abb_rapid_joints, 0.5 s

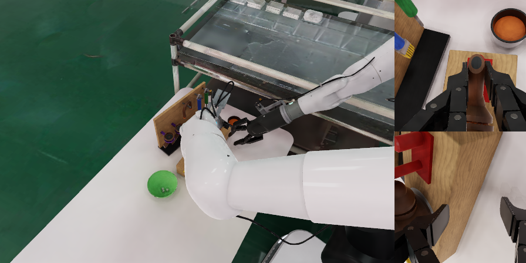R joints 51 -50 -81 78 -28 10 87, 439 -84 55, 57 47 -67, -61 -30 -73, 50. L joints -81 70 83 -54 77 32 -28, 517 -69 132, 30 -63 -72, -94 -32 -12, 16. Camera 135 486 928, 40 -46 -79, -75 -66 0
T_ROB_R: MoveAbsJ [51.0,-50.3,-81.1,78.4,-27.7,9.7,87.2], vmax, fine, tool0;
T_ROB_R: g_MoveTo 50.4;
T_ROB_L: MoveAbsJ [-81.4,70.3,83.2,-53.8,77.1,32.2,-28.4], vmax, fine, tool0;
T_ROB_L: g_MoveTo 15.7;

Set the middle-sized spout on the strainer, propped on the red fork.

T_ROB_R: g_MoveTo 52.0;
T_ROB_L: MoveAbsJ [-81.6,70.2,83.8,-54.2,77.7,31.9,-29.4], vmax, fine, tool0;
T_ROB_L: g_MoveTo 11.6;
